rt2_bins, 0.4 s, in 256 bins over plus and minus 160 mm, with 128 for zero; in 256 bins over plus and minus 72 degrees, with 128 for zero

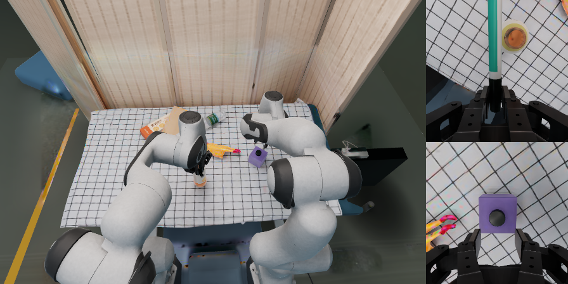R 526 -243 175, 0 0 -100, -59 -81 0, 40. L 334 51 270, -5 -3 -100, 57 -82 -1, 15. Camera -163 -13 1219, 56 0 -83, -1 -100 -1

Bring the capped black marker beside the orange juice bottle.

0 128 128 128 128 128 128 134 137 92 119 128 129 100 255
